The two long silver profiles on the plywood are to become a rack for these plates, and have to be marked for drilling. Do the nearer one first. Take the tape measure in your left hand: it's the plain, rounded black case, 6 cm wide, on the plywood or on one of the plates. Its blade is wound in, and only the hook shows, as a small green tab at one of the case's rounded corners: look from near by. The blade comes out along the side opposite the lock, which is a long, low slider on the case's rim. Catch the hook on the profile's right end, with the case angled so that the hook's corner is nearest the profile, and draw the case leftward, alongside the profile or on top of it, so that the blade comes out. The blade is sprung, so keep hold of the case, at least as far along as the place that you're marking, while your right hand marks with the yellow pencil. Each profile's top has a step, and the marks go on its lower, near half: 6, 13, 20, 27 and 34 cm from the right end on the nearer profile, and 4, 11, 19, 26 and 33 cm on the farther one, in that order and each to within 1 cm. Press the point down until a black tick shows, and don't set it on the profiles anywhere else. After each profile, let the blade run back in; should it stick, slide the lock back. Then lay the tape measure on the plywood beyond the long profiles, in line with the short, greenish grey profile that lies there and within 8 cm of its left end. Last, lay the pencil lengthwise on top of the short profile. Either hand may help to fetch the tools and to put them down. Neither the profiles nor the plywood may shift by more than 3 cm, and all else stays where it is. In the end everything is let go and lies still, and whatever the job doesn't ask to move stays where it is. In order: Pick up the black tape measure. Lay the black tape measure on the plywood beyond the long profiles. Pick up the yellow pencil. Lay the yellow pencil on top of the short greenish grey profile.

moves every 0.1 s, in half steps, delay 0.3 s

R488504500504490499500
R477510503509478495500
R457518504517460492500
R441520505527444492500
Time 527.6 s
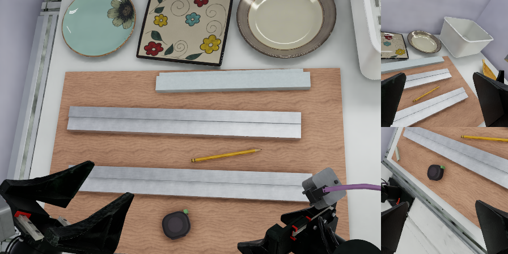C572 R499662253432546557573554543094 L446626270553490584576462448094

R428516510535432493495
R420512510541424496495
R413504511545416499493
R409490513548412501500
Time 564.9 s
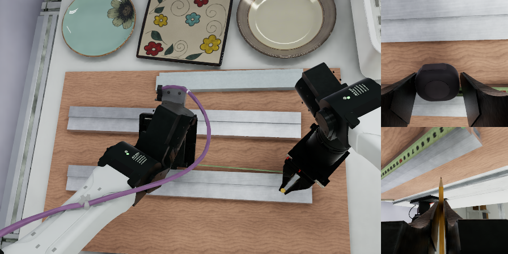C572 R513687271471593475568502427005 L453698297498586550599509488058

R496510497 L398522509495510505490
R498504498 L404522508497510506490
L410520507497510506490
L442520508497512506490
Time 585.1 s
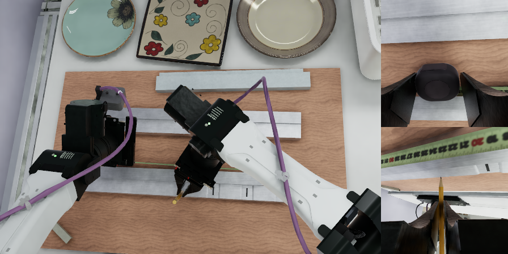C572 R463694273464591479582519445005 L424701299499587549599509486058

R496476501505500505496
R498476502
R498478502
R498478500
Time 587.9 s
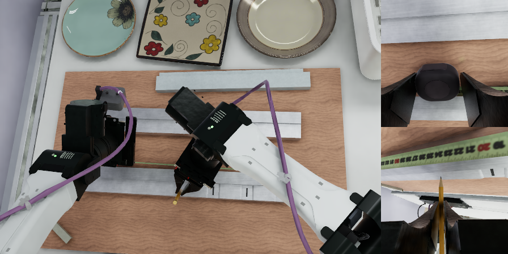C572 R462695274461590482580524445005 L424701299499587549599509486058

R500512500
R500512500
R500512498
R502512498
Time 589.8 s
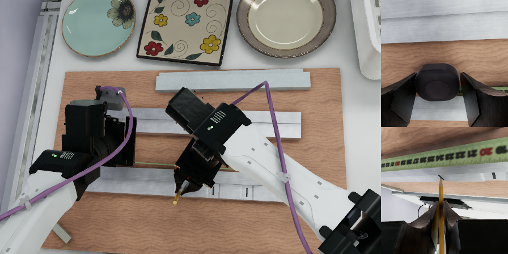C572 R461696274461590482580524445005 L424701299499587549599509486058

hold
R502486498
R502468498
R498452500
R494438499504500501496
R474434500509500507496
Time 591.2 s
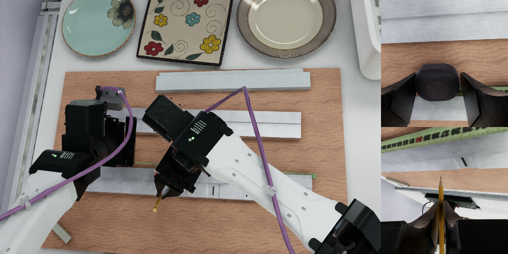C572 R451692272458590487580530448005 L424701299499587549599509486058

R486492512506504511496
R488478512507502509496
R488470510507502509496
R491470509505502509496
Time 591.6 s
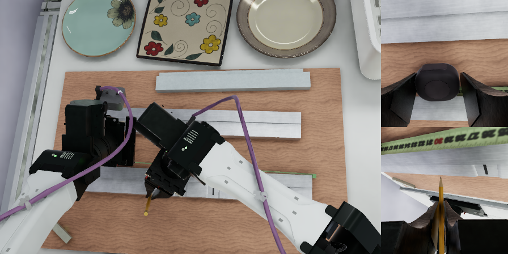C572 R446695272454588490578535449005 L424701299499587549599509486058

R491468509505502509496
R491468509505502509496
R493470507505500509496
R495472505503500507496
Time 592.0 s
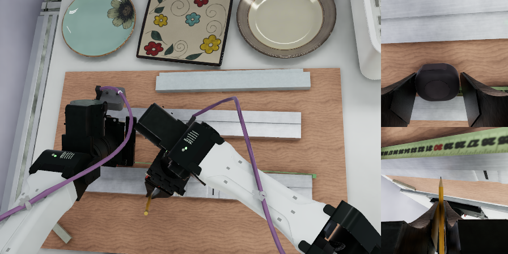C572 R446695273454588491578536448005 L424701299499587549599509486058

R495472503503500507496
R498474502
R498476502
R500476500
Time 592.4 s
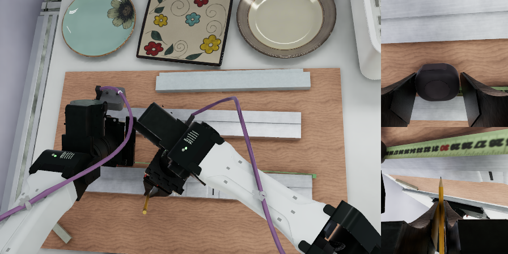C572 R445695273452588492577537448005 L424701299499587549599509486058

R500482500
R500490498
hold
R502510498
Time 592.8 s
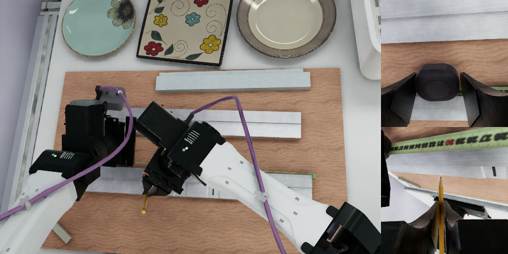C572 R445693274451587494576539449005 L424701299499587549599509486058

R502512498
R504512499
R504512499
R504512499
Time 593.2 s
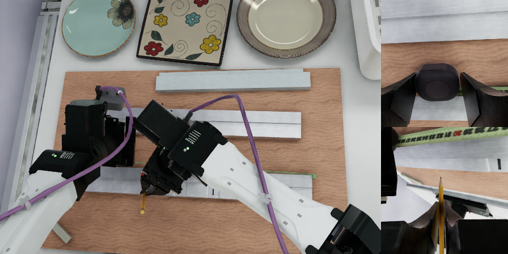C572 R444690274449586494576541449005 L424701299499587549599509486058

R504512501
R502510500
R502508500
R502508500
R500508498
R500514498
R500518498
R500522500
R498522502
R495522503
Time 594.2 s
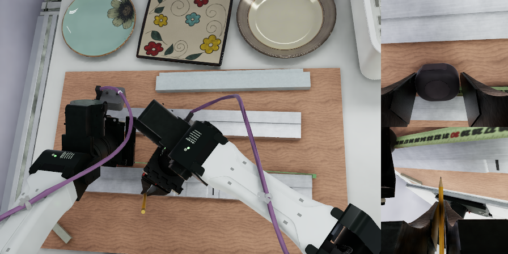C572 R445691274450586494576540449005 L424701299499587549599509486058

R495524503
R495526503
R495528503
R495524503
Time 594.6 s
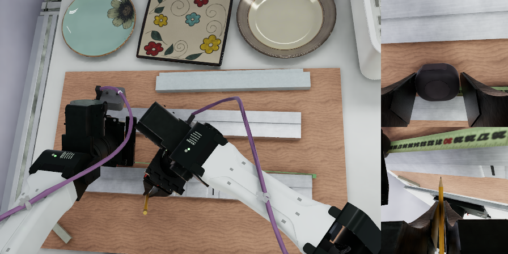C572 R445693273450587493576540449005 L424701299499587549599509486058

R495518503
R495514503
R497516504
R498516502
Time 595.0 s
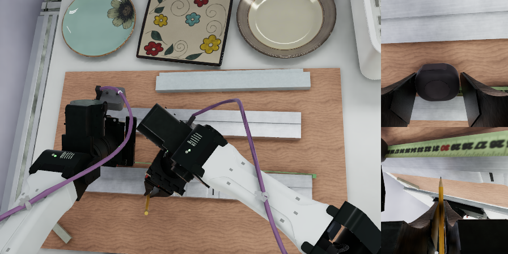C572 R445695273450586493576540449005 L424701299499587549599509486058

R498516502
R498516502
R500514500
R500510500
R500506500
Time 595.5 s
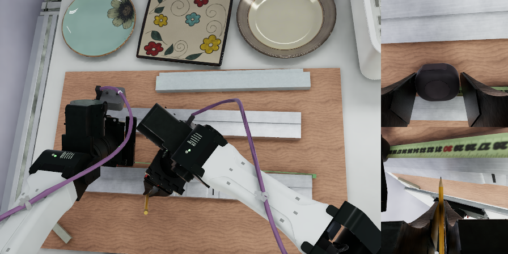C572 R445695274449586494576541449006 L424701299499587549599509486058

R502506500
R502506500
R502506500
R502506500
R502506500
R502506500
R502504500
R502504500
R502504500
R502488498
R502472498
R502450498
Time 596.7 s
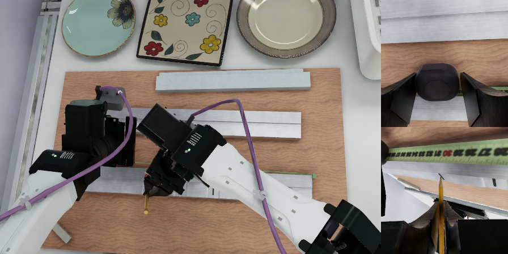C572 R444696274449586493576541449005 L424701299499587549599509486058

R503430496
R519408497500502500496
R533396497
R585416496494506499496
R630420499494512499496
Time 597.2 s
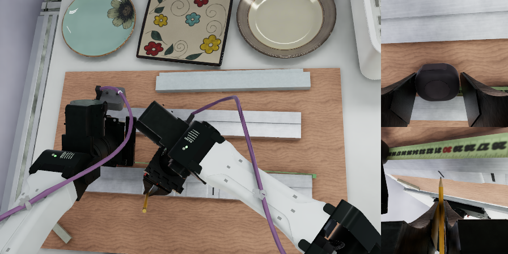C572 R445694274451587492576538448005 L424701299499587549599509486058

R664420500494514501496
R667416505495514505496
R655424505499510508496 L531500496
R652440498497508508496 L561498495500502502490
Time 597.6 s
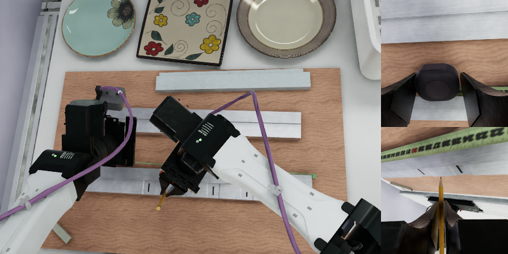C572 R458693273459590488577527442005 L424701299499587549599509486058

R655454489495506505496 L604498491501502504490
R658458485493506503496 L637496490
R660456483492504503496 L645494491501496504490
R660456481492504503496 L641494491501492506490
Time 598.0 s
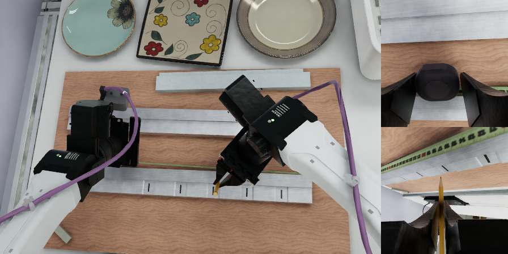C572 R485689276461591488570521432005 L429701298500587549598509484058

R661460475492504501496 L635496488499490508490
R662464471490504499496 L632498483499490508490
R663466467490504499496 L628502481497492510490
R662468469490502497496 L627504478496494512490
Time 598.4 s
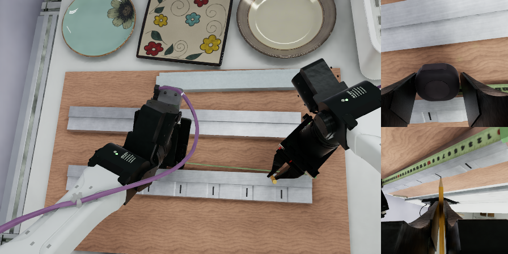C572 R511688278463592486564514425005 L454700298502586551597511477058

R664472468491502495496 L625504478496496512490
R663472465489500492496 L623504478496500512490
R636472468491498495496 L616492481495500505490
R611474472491496495496 L609482486494502501490
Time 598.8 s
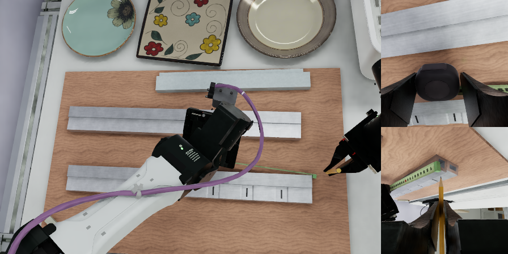C572 R538688279463591483557508418006 L479700297503586551596512475058

R562476479494492497496 L601466499491502491490
R525478479496490499496 L598454506490506484490
R503476482500490500496 L596450532497518481490
R496476487502492500496 L603452554503530480490
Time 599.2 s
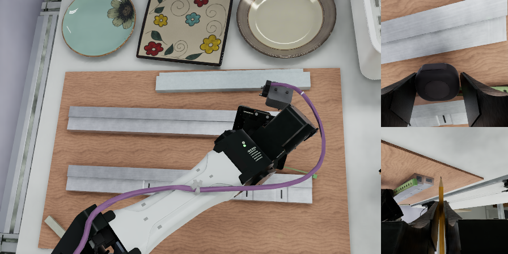C572 R560687277465592480552501415006 L502698297506585552595511470058

R496476489502494500496 L605458580511544481490
R495476491 L603464598519554483490
R495478493 L595484599520556485490
R497480495 L591498594523554483490
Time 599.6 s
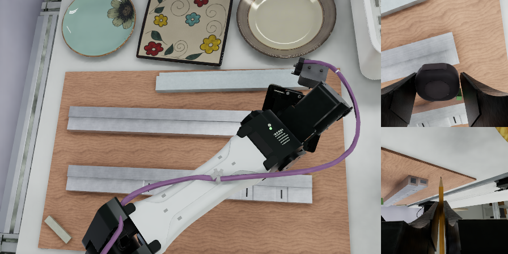C572 R562687276466591478554500416006 L518690305518582554593504463058

R498484498 L576520560516542484490
R498486498 L560536529512532486490
R500490502 L546536505506522487490
R500496502 L541530496504516486490
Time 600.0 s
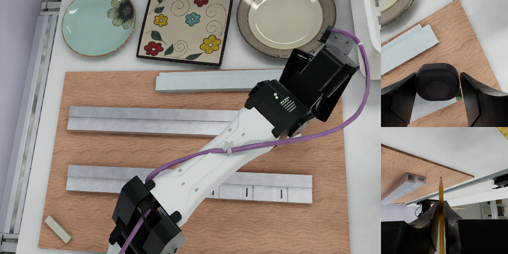C572 R562686275466591477555499417006 L528690321532576556584505446058

L537516493502512486490
R500504502 L535504495502510486490
R500504502 L531500493500508488490
L530500490500508488490
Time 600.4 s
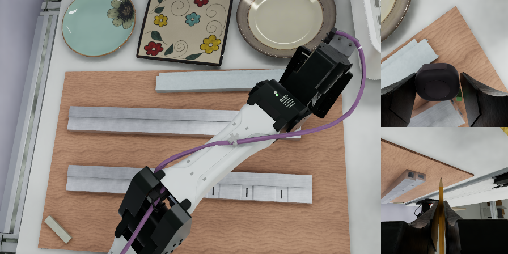C572 R562684275466591478555501417006 L530697325536575556579506440058

L528502490498508490490
L526502490498508490490
L524500489497506492490
L518500490499504494490
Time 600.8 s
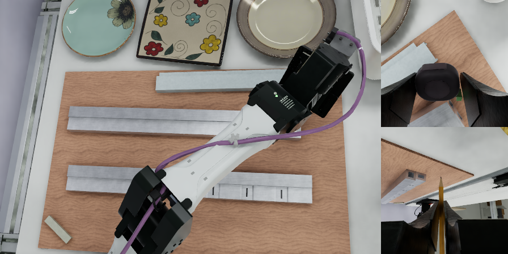C572 R562684275466591478555501417006 L531697325538573557579506439058

L511502492
L507504493
L503502494
hold
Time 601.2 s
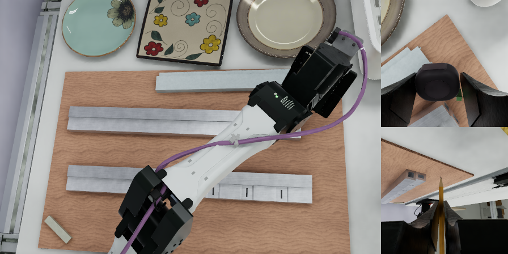C572 R562684275466591478555501417006 L533696325542572555578503437058

hold
hold
hold
L492506501500500500490
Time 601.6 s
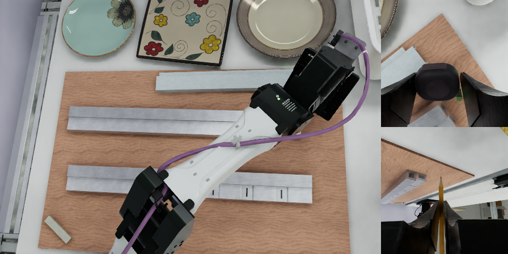C572 R562684275466592479555501417006 L534697324543572555577502436058

L484514500500502502490
L478520499
L476510500502504500490
L479486505505504497490
L474486500
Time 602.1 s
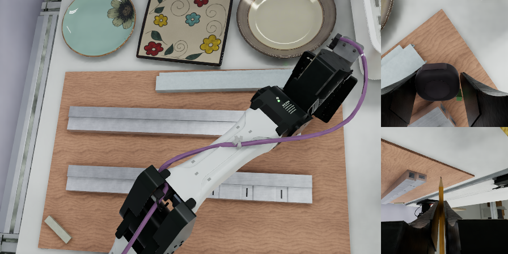C572 R562684275466592479555501417006 L533701323542574553577503436058

L470488496
L464490495
L456490498
L450490499497502506490
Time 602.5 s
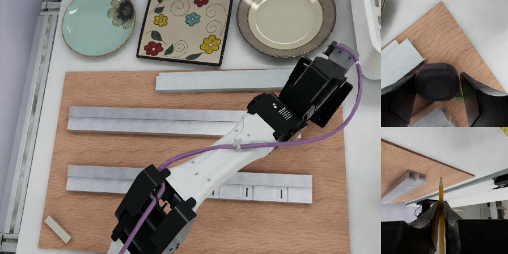C572 R562684275466592479555501417006 L532703322544572555576503436058

L445488504499500510490
L442488508498498512490
L438484511503490519490
L431484514508484525490
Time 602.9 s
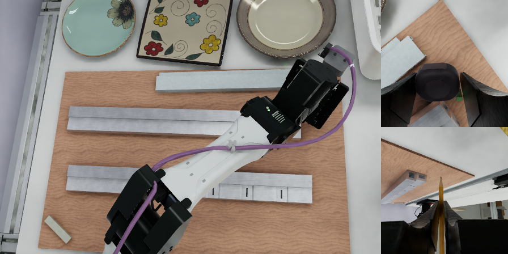C572 R562684275466592479555501417006 L531703322546570554576501434058

L421482517508476527490
L413480517508470527490
L409478515505468523490
L405476514503466521490
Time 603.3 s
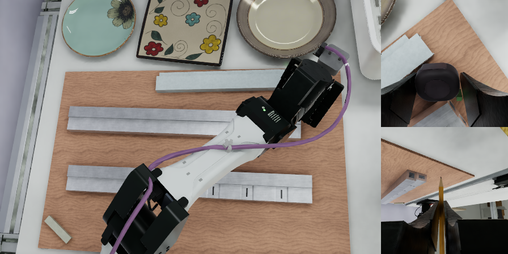C572 R562684275466592479555501417006 L528703323543570557577504437058

L397474515503464521490
L388472518501464518490
L378468518501464518490
L372466519501464518490
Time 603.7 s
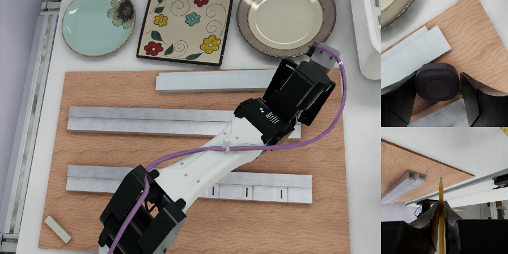C572 R562684275466592479555501417006 L523703325534570563583509445058

R471498516500500502496 L368464517501466518490
R445496532502500502496 L368462515501468518490
R402492562505500505496 L369458513502472516490
R372482588511502506496 L367458513502474514490
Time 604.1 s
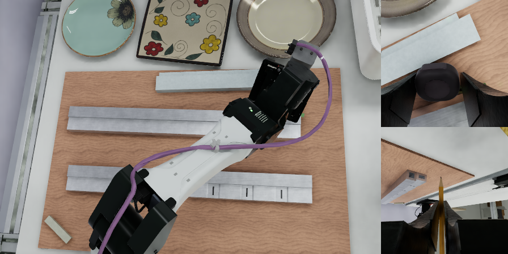C572 R562684275466592479555501417006 L512703326523571567589512456058

R355474608517506509496 L365458512502478512490
R348472611517510511496 L365458512504480511490
R348472609514514512496 L366458515505484509490
R351472607512514514496 L370458515505486507490
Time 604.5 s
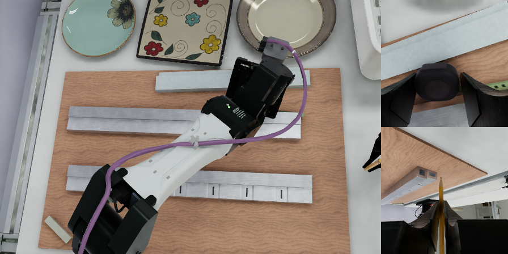C572 R548685281468592476560500420006 L499702328514572568593514466058

R380496589507514509496 L374458516505490507490
R407516569499512506496 L376460516503492507490
R448534537492512501496 L377462514503494507490
R474538524490510501496 L374464516503496507490
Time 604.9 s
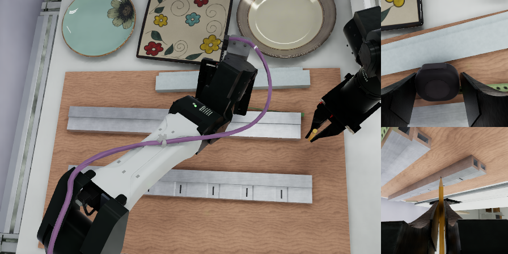C572 R524684297466592483560508421006 L482701329507573568596514475058

R490518513494508501496 L374464516505496505490
R494496515499506504496 L376464518508498503490
R494482515505504505496 L378464518508500503490
R494478515505504505496 L378464518508500503490
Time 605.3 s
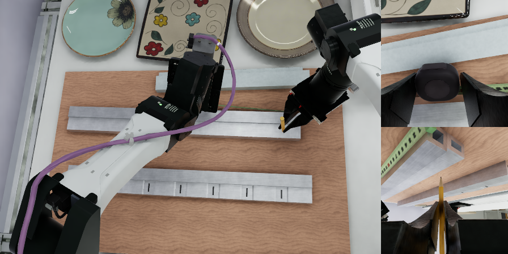C572 R516692302467592479558503418006 L466701330505574567597513479058

R496480512505502505496 L380466521508500503490
R496480512505502505496 L380468519508500503490
R497482510503502505496 L382472517508502503490
R497486508 L382474517508502501490
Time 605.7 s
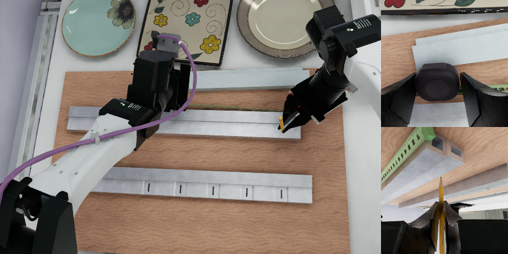C572 R516693302467592479557502418006 L450701332504575567598511482058

R497490504 L386474516508504501490
L391476514508504503490
L424470511509504505490
R502504498 L454468509509506505490
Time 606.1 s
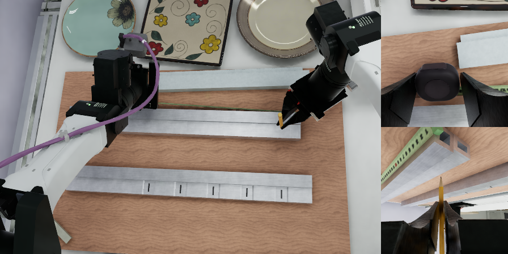C572 R515691304465592481556505418006 L434702334505575566598508484058

R502504500 L479466507509506507490
R502504500 L483466508509504507490
R502504500 L481466507509502507490
R502504500 L479466507509500507490
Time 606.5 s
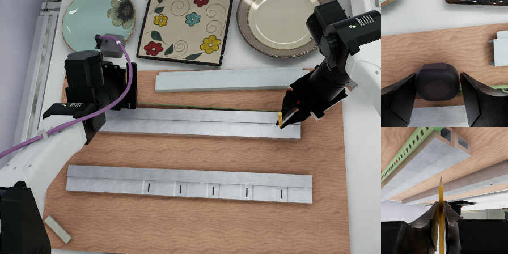C572 R515690303465592481556505417006 L425703335507575566598506483058

R502504500 L481468507509500507490
R502504500 L481472505507498505490
L483486504503498505490
L488500500
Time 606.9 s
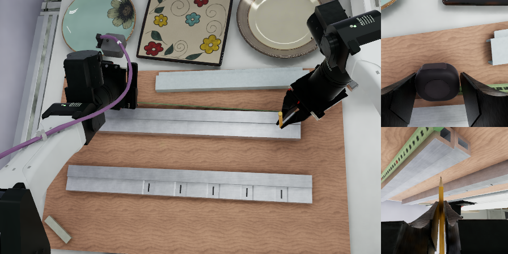C572 R515690304465592481556505417006 L425701335508574567598507481058

L492508499
L496508499
L498508500
L500508498
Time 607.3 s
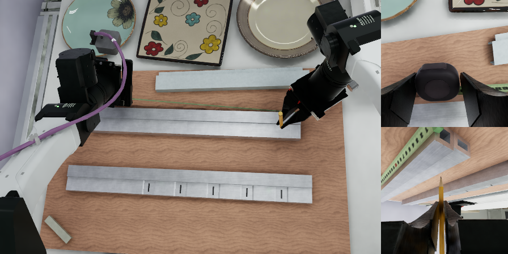C572 R515690304465592481556504417006 L423698336506572569598509481058

L500506498
L500506498
L502506498
L502506498
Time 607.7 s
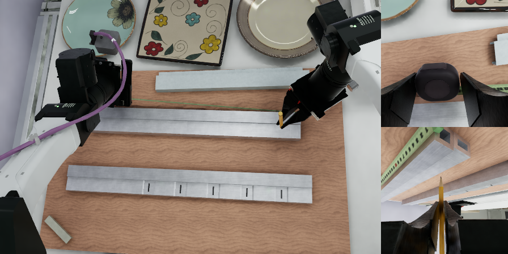C572 R515690304465592481556504417006 L423698336506572569598510482058

L502506498
L502506498
L502506498
R500506500 L502506498
R502512500 L502506500
R502518500 L500506498
R502522498 L500506498
R502522500 L500506498
R502520502 L500506500
R501518504 L500504500
R501518504 L500502500
R501514504 L502498500
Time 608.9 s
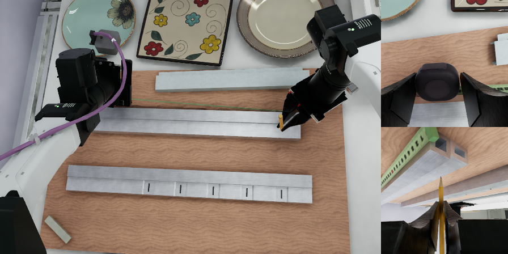C572 R515694303465591480556503417006 L423698336506572569598510482058

R499508504
R500506502
R500506502
R500506502
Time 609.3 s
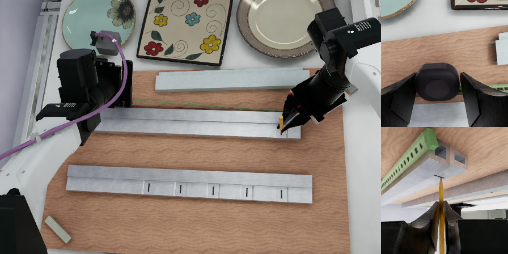C572 R515695303464591480555503417006 L423699335505573568598510482058

R502506502 L500496502
R500506502 L500496502
R500506502 L500496502
R500506502 L502496502
R500506502 L502496502
R500504502 L500496502
R500506502
